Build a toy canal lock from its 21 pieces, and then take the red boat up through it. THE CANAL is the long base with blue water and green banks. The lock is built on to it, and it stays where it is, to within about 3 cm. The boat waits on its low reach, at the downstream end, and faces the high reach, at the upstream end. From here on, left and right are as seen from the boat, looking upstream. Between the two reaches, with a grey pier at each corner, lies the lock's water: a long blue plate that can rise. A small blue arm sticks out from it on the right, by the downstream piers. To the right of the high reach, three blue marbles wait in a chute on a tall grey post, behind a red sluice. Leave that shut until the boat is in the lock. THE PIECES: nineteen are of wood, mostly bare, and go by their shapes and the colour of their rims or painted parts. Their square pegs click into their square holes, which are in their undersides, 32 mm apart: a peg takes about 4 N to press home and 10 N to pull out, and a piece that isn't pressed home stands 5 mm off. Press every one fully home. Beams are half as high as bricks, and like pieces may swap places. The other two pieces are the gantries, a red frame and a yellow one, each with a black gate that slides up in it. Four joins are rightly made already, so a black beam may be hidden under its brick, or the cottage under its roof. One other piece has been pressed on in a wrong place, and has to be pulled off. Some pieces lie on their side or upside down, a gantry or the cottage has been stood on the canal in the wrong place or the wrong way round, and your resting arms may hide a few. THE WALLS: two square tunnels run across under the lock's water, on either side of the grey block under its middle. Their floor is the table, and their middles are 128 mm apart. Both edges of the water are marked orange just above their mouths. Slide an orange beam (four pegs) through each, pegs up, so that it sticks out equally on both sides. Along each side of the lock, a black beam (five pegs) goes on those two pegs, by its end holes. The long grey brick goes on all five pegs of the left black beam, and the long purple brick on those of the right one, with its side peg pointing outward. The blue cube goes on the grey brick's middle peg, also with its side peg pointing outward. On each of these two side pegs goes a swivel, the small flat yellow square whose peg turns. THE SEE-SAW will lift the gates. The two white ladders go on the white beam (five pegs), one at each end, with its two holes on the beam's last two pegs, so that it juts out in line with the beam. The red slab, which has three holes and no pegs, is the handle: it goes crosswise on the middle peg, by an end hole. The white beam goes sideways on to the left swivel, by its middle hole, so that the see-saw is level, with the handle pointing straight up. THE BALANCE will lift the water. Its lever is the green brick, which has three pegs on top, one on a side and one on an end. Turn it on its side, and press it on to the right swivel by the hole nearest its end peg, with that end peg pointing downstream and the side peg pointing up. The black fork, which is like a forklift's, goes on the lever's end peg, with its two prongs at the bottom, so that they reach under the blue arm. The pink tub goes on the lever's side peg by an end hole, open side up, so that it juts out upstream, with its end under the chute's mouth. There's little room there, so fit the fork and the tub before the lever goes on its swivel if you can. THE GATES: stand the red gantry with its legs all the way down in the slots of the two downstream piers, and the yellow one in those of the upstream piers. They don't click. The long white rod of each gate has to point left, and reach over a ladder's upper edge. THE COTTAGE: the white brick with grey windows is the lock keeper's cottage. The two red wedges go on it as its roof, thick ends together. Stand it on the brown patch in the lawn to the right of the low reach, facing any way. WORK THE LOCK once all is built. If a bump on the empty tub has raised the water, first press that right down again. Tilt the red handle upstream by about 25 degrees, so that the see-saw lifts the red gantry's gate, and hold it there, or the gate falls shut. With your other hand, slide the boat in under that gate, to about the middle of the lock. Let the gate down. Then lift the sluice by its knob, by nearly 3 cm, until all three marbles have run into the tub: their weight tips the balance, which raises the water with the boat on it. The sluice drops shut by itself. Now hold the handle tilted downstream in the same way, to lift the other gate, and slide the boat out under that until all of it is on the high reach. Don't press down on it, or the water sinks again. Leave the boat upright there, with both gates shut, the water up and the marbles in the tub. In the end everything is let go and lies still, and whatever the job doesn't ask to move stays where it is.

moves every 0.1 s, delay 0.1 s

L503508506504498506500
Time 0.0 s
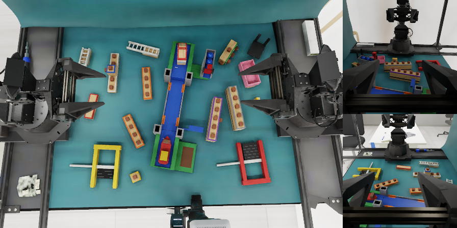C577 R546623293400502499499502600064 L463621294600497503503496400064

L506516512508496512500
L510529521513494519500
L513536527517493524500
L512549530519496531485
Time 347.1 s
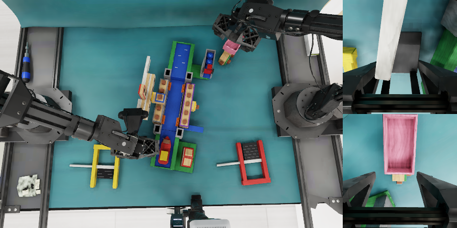C577 R559675355513597522583501444062 L476696263499600498600501503051

R503503500
R502502499
hold
hold
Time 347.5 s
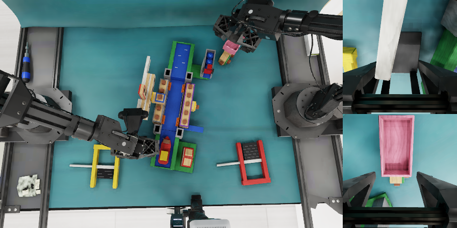C577 R559676354514596522583500444062 L476696263499600498600501503051

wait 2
R501506502
R502513504
R502511503
R502506502
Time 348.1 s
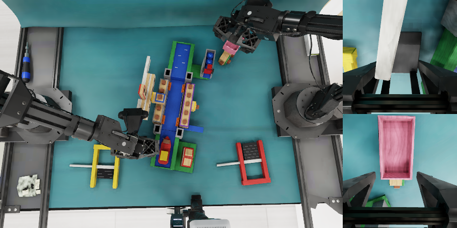C577 R560679355514596522583500444062 L476696263499600498600501503051

hold
hold
R501505501
R502510502
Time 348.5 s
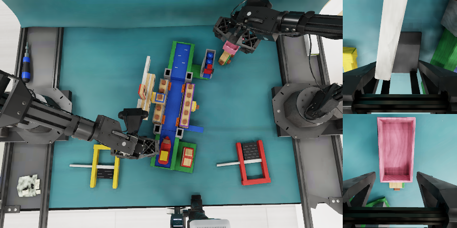C577 R560680355514596522583500444062 L476696263499600498600501503051

R502514503
R503515504
R502514504
R502513503
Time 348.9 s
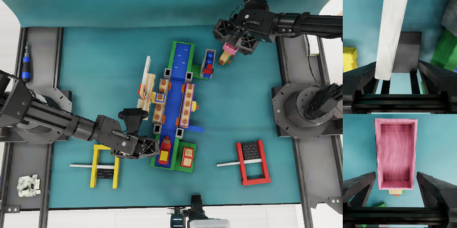C577 R561685357514596522583500444062 L476696263499600498600501503051

R501508502
R501504501
hold
hold
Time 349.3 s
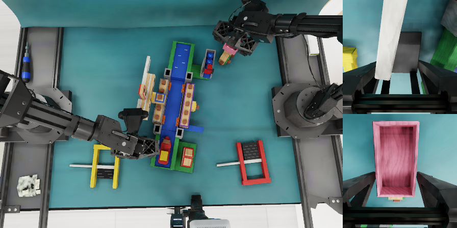C577 R561687357514596522583500444062 L476696263499600498600501503051

hold
R500500500500500500475
R500500500500500500475
R500501499500500500485
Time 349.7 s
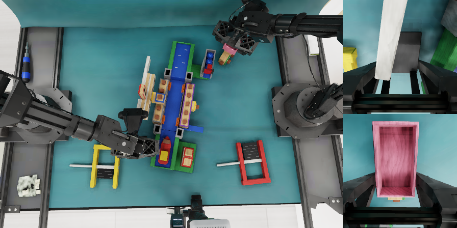C577 R561687357514596522583500444052 L476696263499600498600501503051

R500500500500500500486
R500500500500500500486
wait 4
R500489500
R500479500
R497461503
R490446507502500502490
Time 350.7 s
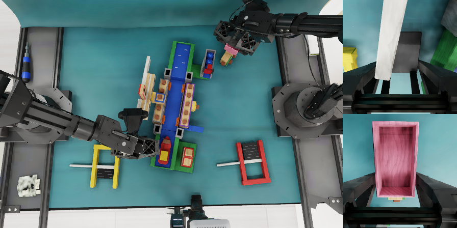C577 R562681357517596521583498444052 L476696263499600498600501503051

R488432509503500502490
R488423510503500502490
R492417505502500502490
R495415501502500503490
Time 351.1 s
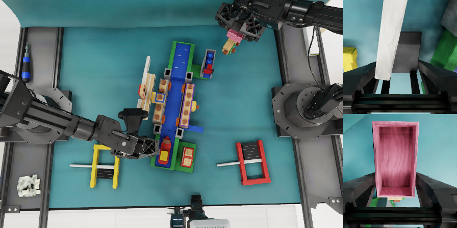C577 R560658359518596521582498443052 L476696263499600498600501503051

R490419488500500507490
R485425477499500511490
R468449460496500518490
R454471448494501523490
